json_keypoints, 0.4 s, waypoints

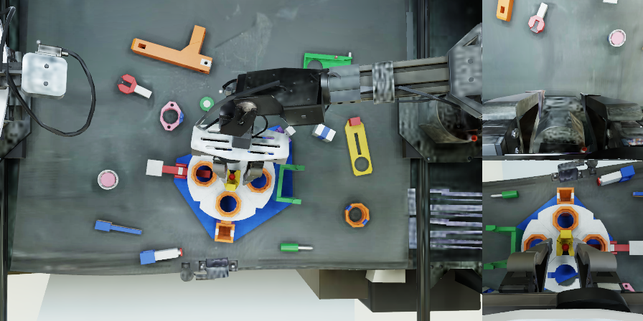R -132 -29 130, -49 4 -87, 11 99 -2, 28. L -7 287 242, 0 -9 -100, -100 -1 0, 39. Camera -122 0 852, 3 -6 -100, 0 -100 6
{"right": {"points": [-72.2, -33.9, 234.2, -134.2, -52.8, 130.4, -128.9, -5.2, 129.6]}, "left": {"points": [-7.0, 297.4, 361.1, -36.3, 287.0, 241.5, 22.3, 287.3, 241.5]}}

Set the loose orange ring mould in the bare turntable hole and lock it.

{"right": {"points": [-75.2, -47.9, 258.6, -134.9, -70.5, 153.5, -128.9, -17.5, 152.3]}, "left": {"points": [-7.0, 297.5, 361.2, -36.6, 286.8, 241.6, 22.6, 287.1, 241.6]}}
